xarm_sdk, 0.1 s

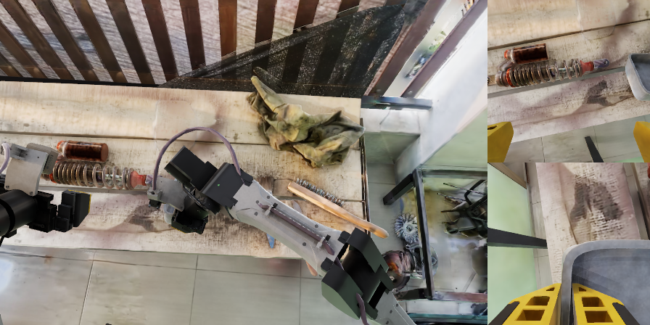R 269 175 96, -12 53 -84, 95 -19 -26, 7. L 278 367 269, 56 -14 -82, -24 -97 0, 94. Camera 69 18 904, 38 2 -92, 0 -100 -2
right.set_servo_cartesian([269.1, 174.8, 96.1, -162.8, -28.7, 70.0])
right.set_gripper_position(63)
left.set_servo_cartesian([277.9, 367.5, 269.1, 179.8, -35.0, -13.6])
left.set_gripper_position(850)

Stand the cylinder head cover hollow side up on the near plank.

right.set_servo_cartesian([257.4, 175.9, 99.7, -177.1, -29.2, 81.9])
right.set_gripper_position(0)
left.set_servo_cartesian([279.2, 367.5, 266.3, 180.0, -34.2, -14.9])
